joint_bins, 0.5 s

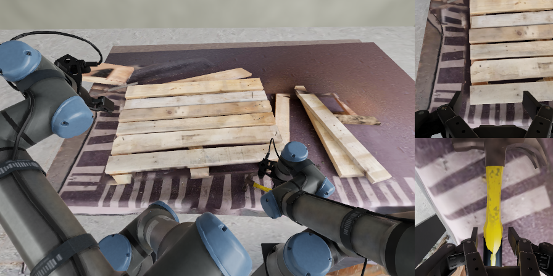R joints -63 -74 -154 -42 90 -38, 281 -286 16, 0 0 -100, 90 -44 0, 46. L joints -44 -55 -110 -84 71 40, 377 355 417, 48 3 -88, 3 -100 -2, 88. Camera -130 -6 894, 64 1 -77, -1 -100 -2

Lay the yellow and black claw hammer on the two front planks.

128 128 128 129 128 128 13 128 128 128 128 128 128 255
